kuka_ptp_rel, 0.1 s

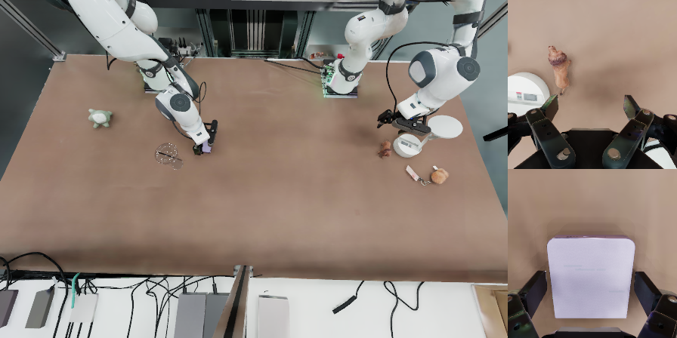R joints 11 23 20 -136 -23 157 -31, 406 -237 9, 0 0 -100, 99 -12 0, 85. L joints 19 -15 -5 -155 -2 140 36, 381 624 156, 0 0 -100, -36 -93 0, 85. Camera 840 25 933, -32 0 -95, -2 100 1

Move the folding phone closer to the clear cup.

R: PTP_REL {A1 -0.22, A2 -0.41, A3 0.29, A4 -0.12, A5 0.32, A6 -0.26, A7 -0.24}
L: GRIP(84.5)
